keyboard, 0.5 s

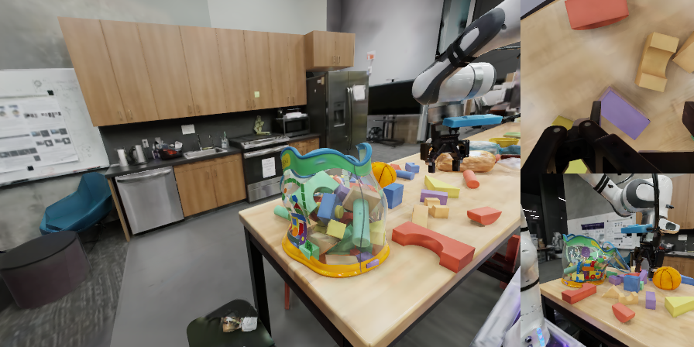R 599 267 677, -2 98 -20, -100 -1 1, 76. Camera 400, -3 30 95, 100 10 0

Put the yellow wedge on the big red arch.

> d47 f1 w56 i1 e7
